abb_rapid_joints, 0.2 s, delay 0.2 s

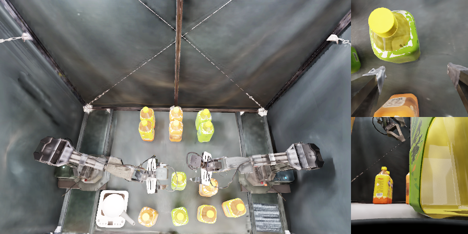R joints 4 -18 33 -3 37 16, -19 -88 214, 0 59 -81, 98 -15 -11, 68. L joints -12 -10 26 21 34 -27, -51 41 226, 4 -68 -73, 100 3 3, 69. Camera -214 13 1251, 43 -1 -90, 1 -100 2
T_ROB_R: MoveAbsJ [4.0,-18.1,33.5,-2.6,37.4,16.4], vmax, fine, tool0;
T_ROB_R: g_MoveTo 67.7;
T_ROB_L: MoveAbsJ [-12.0,-10.3,26.1,21.0,34.1,-27.1], vmax, fine, tool0;
T_ROB_L: g_MoveTo 68.6;

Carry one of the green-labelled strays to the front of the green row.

T_ROB_R: MoveAbsJ [9.4,-16.6,29.0,-7.3,42.5,17.8], vmax, fine, tool0;
T_ROB_R: g_MoveTo 68.3;
T_ROB_L: MoveAbsJ [-10.7,-10.1,25.3,17.1,34.3,-23.2], vmax, fine, tool0;
